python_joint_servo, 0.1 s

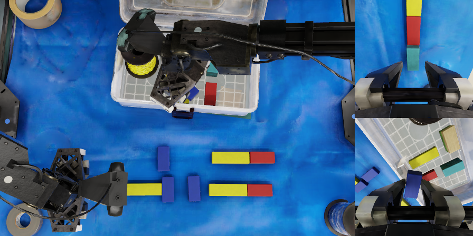R joints -6 24 -9 1 75 27, 54 -5 121, 0 -1 -100, 83 -56 0, 27. L joints -31 1 39 0 49 -32, -155 210 59, -1 -2 -100, -100 -1 1, 39. Camera -159 6 787, 21 0 -98, 0 -100 0
right.servo_j([-0.113, 0.426, -0.161, 0.010, 1.317, 0.474])
right.gripper.move(0.027)
left.servo_j([-0.541, 0.015, 0.673, -0.002, 0.862, -0.557])
left.gripper.move(0.039)

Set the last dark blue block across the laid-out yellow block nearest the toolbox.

right.servo_j([-0.102, 0.408, -0.163, 0.008, 1.317, 0.473])
right.gripper.move(0.014)
left.gripper.move(0.040)
